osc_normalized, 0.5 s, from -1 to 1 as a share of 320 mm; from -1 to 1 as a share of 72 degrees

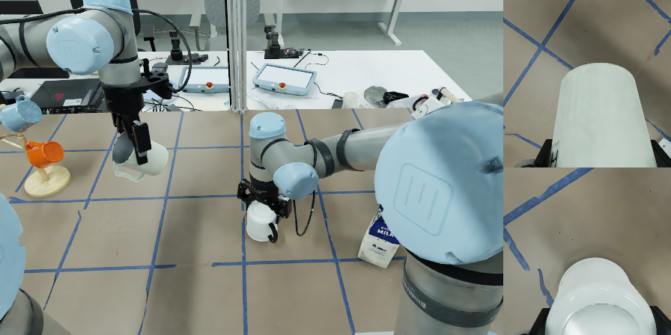R 424 -59 59, 1 -1 -100, -51 -86 0, 88. L 429 238 291, -15 6 -99, -80 -60 9, 82. Camera -125 1 773, 72 -3 -69, -4 -100 1

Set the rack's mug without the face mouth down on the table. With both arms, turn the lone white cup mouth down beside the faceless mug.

[0.009, -0.004, 0.190, 0.006, 0.036, 0.001, -1.00, 0.006, -0.034, 0.002, 0.000, 0.000, -0.003, 0.07]
